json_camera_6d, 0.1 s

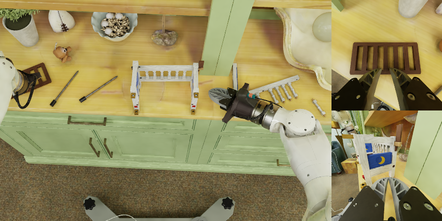R 149 -57 1109, -81 -38 44, 54 -77 33, 0. L -476 -79 1149, -18 5 98, 89 -41 19, 18. Camera 1048, 0 -40 -92
{"right": {"position": [0.149, -0.057, 1.109], "rotation": [-0.216, -0.510, -0.832, 0.542, -0.772, 0.332], "gripper": 0.000}, "left": {"position": [-0.476, -0.079, 1.149], "rotation": [-0.412, -0.910, -0.035, 0.892, -0.411, 0.186], "gripper": 0.018}}

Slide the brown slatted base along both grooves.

{"right": {"position": [0.149, -0.057, 1.109], "rotation": [-0.217, -0.510, -0.832, 0.543, -0.772, 0.332], "gripper": 0.000}, "left": {"position": [-0.477, -0.079, 1.155], "rotation": [-0.410, -0.911, -0.036, 0.893, -0.409, 0.188], "gripper": 0.018}}
